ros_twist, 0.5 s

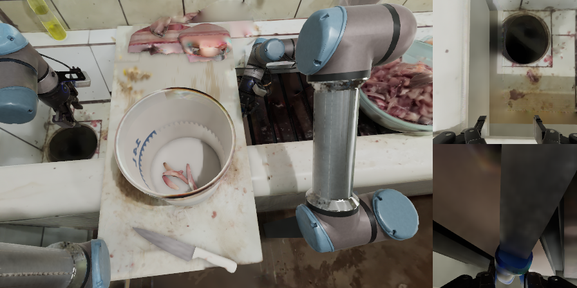R 464 -204 -89, -72 44 -54, -46 -88 -11, 31. L 466 351 87, 0 0 -100, 100 -9 0, 61. Camera 30 12 758, 36 -12 -92, -19 -98 5

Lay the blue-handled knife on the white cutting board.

right_twist: {linear: {x: -0.008, y: -0.074, z: 0.020}, angular: {x: 0.00, y: -0.01, z: -0.14}}
right_gripper: {position: 0.000}
left_twist: {linear: {x: 0.000, y: 0.000, z: 0.000}, angular: {x: 0.00, y: 0.00, z: 0.00}}
left_gripper: {position: 0.060}
